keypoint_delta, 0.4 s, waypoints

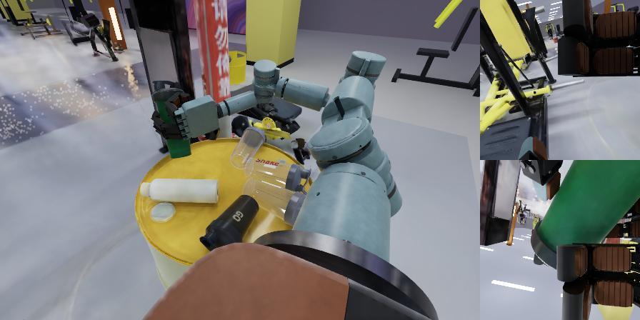R -201 320 652, -54 -6 84, 81 26 53, 75, tips -69 -62 114, -95 -154 118, -68 -160 116, -14 -82 62, 5 -92 53. L -495 711 -211, -88 46 11, 17 9 98, 147, tips -81 47 121, -118 210 87, -92 222 82, -12 82 61, 8 92 53. Base. Head -61 38. Camera 532, 0 61 80, 100 0 0

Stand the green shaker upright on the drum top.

R507530498551468524473440473t500500500i500499500m500500500r500500499l500500500 Lr500500500 B500500500 E501500
